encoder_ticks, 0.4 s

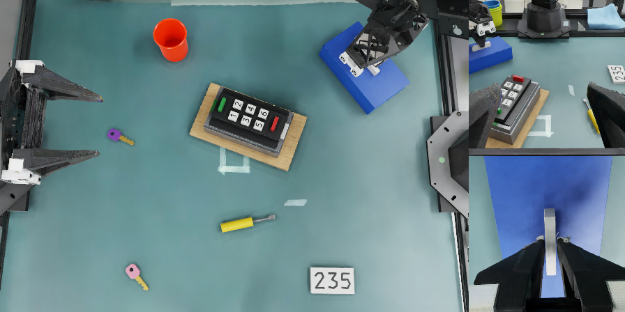R joints -41 -6 41 -1 53 14, 185 -251 66, 2 1 -100, 59 -81 0, 8. L joints 0 -57 69 -1 -6 1, -1 179 267, 0 -99 -12, -100 0 0, 66. Camera -149 -7 769, 21 1 -98, 0 -100 -1
1587,1983,2509,2037,2655,2202,8,2047,1400,2835,2041,1981,2057,66

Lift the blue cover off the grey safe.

1587,1988,2517,2035,2656,2204,0,2047,1400,2835,2041,1981,2057,66
